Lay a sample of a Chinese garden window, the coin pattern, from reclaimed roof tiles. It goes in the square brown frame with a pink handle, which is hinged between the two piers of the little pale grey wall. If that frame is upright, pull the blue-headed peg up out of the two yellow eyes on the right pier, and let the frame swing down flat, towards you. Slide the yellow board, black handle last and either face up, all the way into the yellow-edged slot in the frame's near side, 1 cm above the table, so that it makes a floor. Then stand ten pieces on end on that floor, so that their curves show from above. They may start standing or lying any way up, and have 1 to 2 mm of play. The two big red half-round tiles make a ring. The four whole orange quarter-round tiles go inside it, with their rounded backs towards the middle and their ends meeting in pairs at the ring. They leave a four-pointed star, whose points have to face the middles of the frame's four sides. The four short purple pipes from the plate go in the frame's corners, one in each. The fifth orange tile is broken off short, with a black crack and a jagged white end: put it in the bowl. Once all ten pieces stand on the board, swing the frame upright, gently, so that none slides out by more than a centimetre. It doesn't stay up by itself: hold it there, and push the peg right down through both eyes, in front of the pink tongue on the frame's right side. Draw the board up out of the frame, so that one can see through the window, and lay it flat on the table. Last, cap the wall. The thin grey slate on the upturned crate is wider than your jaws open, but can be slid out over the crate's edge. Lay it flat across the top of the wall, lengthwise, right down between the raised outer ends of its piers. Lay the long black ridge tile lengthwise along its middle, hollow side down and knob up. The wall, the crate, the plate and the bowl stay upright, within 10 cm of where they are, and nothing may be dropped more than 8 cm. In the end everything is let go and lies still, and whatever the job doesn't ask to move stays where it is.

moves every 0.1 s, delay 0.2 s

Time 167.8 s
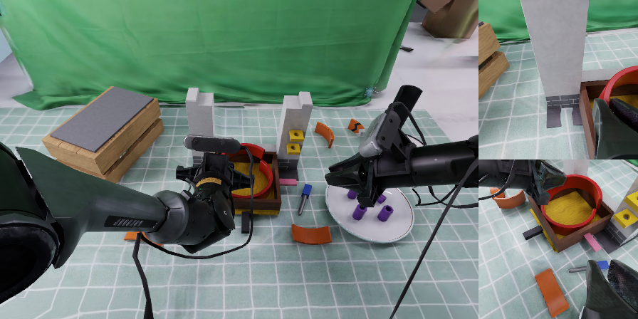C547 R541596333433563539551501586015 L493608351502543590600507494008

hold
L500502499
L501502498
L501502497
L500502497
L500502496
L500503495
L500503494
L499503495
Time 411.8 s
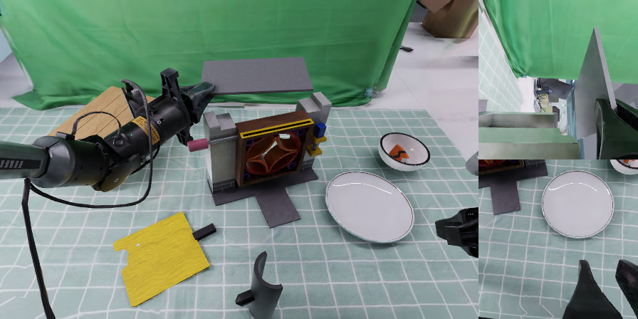C547 R574584302493585553599501512032 L488569361562494578492400499005

L500503500
hold
hold
hold
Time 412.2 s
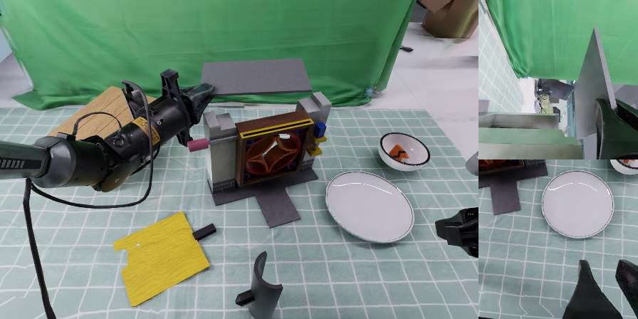C547 R574584302493585553599501512032 L488570361562495579492400500005

hold
L500493502
L499485504
L499475504501499500496
L499466503503499500496
L500458498505498500496
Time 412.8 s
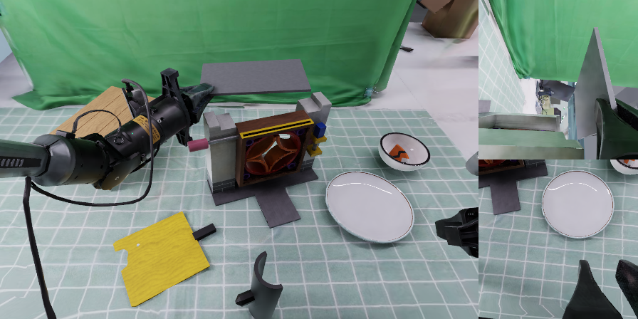C547 R574584302493585553599501512032 L487570362561497579492400503005

L502455494506497500496
L505453484507495500496
L508452476507493500496
L510458468506492499496
